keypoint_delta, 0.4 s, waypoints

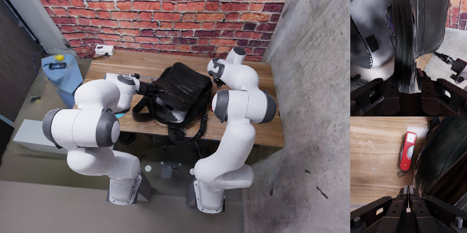R 319 1041 791, -10 99 8, -100 -9 -2, 1. L -72 956 669, 79 58 20, 44 -77 47, 25. Camera 1206, 2 88 47, 100 -2 0

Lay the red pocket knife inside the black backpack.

R502516476536505503453494507 L498502498498503498502496502
